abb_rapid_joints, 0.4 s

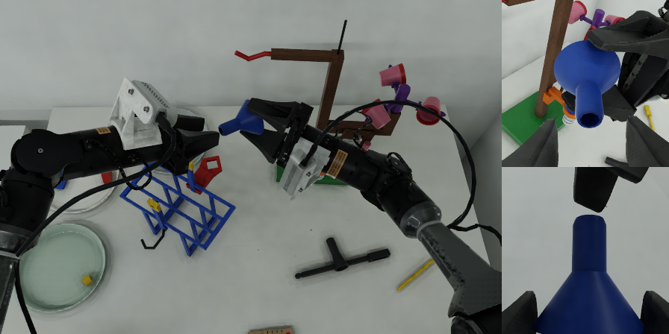R joints 18 97 -68 -60 -55 -33, 393 -1 353, 44 89 13, 1 -15 99, 57. L joints -8 83 -83 -65 59 54, 353 74 377, 44 -82 -37, -79 -55 27, 36. Camera -12 5 912, 50 0 -87, 0 -100 0
T_ROB_R: MoveAbsJ [18.3,97.1,-68.5,-59.6,-55.4,-32.6], vmax, fine, tool0;
T_ROB_R: g_MoveTo 56.7;
T_ROB_L: MoveAbsJ [-8.4,83.5,-83.1,-65.1,58.7,53.7], vmax, fine, tool0;
T_ROB_L: g_MoveTo 35.8;

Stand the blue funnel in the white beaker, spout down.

T_ROB_R: MoveAbsJ [19.0,93.2,-65.9,-60.8,-47.3,-38.2], vmax, fine, tool0;
T_ROB_R: g_MoveTo 46.4;
T_ROB_L: MoveAbsJ [-7.9,78.3,-77.1,-59.8,54.4,49.5], vmax, fine, tool0;
T_ROB_L: g_MoveTo 35.7;
